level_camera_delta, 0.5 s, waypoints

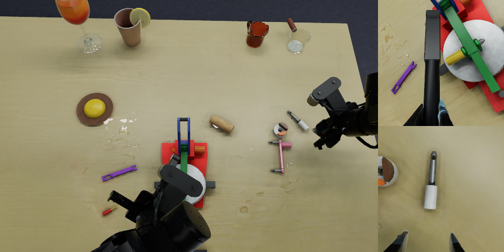R 323 685 318, -25 90 35, 81 0 59, 35. L -67 615 127, -5 79 62, 82 39 -42, 14. Camera 746, 0 91 42, 100 0 0

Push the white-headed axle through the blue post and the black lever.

R500500500500500500499 L549528503544466454486
